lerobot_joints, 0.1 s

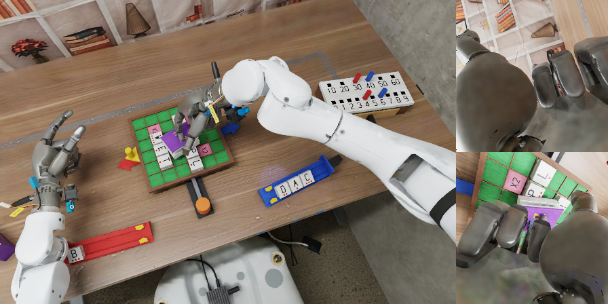R joints -17 -38 -48 -103 -15 -38 55, 532 -17 116, -44 30 -85, -88 2 47, 50, tips -68 -134 232, -64 -196 233, -30 -138 133, -6 -138 135, 8 -150 123. L joints 49 30 22 -74 -38 -17 -1, 646 203 150, 39 -92 9, 82 31 -48, 94, tips -80 113 220, -84 227 218, -35 150 122, -17 156 123, 5 158 114. Camera 173 11 783, 41 -15 -90, -35 -94 0
{"right_j1.pos": -17.0, "right_j2.pos": -37.7, "right_j3.pos": -47.9, "right_j4.pos": -103.5, "right_j5.pos": -15.3, "right_j6.pos": -38.0, "right_j7.pos": 55.5, "right_grip.pos": 53, "right_thumb_x.pos": -67.7, "right_thumb_y.pos": -134.0, "right_thumb_z.pos": 232.1, "right_index_x.pos": -64.4, "right_index_y.pos": -196.1, "right_index_z.pos": 232.7, "right_middle_x.pos": -29.9, "right_middle_y.pos": -138.2, "right_middle_z.pos": 133.4, "right_ring_x.pos": -6.2, "right_ring_y.pos": -138.3, "right_ring_z.pos": 134.7, "right_little_x.pos": 7.8, "right_little_y.pos": -149.8, "right_little_z.pos": 123.4, "left_j1.pos": 48.7, "left_j2.pos": 30.4, "left_j3.pos": 22.1, "left_j4.pos": -74.0, "left_j5.pos": -38.3, "left_j6.pos": -16.9, "left_j7.pos": -1.3, "left_grip.pos": 100, "left_thumb_x.pos": -80.1, "left_thumb_y.pos": 112.7, "left_thumb_z.pos": 219.5, "left_index_x.pos": -83.7, "left_index_y.pos": 226.8, "left_index_z.pos": 218.4, "left_middle_x.pos": -35.1, "left_middle_y.pos": 150.2, "left_middle_z.pos": 122.3, "left_ring_x.pos": -16.6, "left_ring_y.pos": 155.7, "left_ring_z.pos": 122.7, "left_little_x.pos": 4.8, "left_little_y.pos": 158.2, "left_little_z.pos": 113.9}

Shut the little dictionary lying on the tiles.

{"right_j1.pos": -17.5, "right_j2.pos": -37.7, "right_j3.pos": -47.9, "right_j4.pos": -102.7, "right_j5.pos": -15.4, "right_j6.pos": -37.0, "right_j7.pos": 54.6, "right_grip.pos": 52, "right_thumb_x.pos": -67.7, "right_thumb_y.pos": -134.0, "right_thumb_z.pos": 232.1, "right_index_x.pos": -64.4, "right_index_y.pos": -196.2, "right_index_z.pos": 232.7, "right_middle_x.pos": -29.9, "right_middle_y.pos": -138.2, "right_middle_z.pos": 133.4, "right_ring_x.pos": -6.2, "right_ring_y.pos": -138.3, "right_ring_z.pos": 134.7, "right_little_x.pos": 7.8, "right_little_y.pos": -149.8, "right_little_z.pos": 123.4, "left_j1.pos": 48.7, "left_j2.pos": 30.4, "left_j3.pos": 22.1, "left_j4.pos": -74.0, "left_j5.pos": -38.3, "left_j6.pos": -16.9, "left_j7.pos": -1.3, "left_grip.pos": 100, "left_thumb_x.pos": -80.1, "left_thumb_y.pos": 112.6, "left_thumb_z.pos": 219.5, "left_index_x.pos": -83.7, "left_index_y.pos": 226.8, "left_index_z.pos": 218.4, "left_middle_x.pos": -35.1, "left_middle_y.pos": 150.2, "left_middle_z.pos": 122.3, "left_ring_x.pos": -16.6, "left_ring_y.pos": 155.7, "left_ring_z.pos": 122.7, "left_little_x.pos": 4.8, "left_little_y.pos": 158.3, "left_little_z.pos": 113.9}
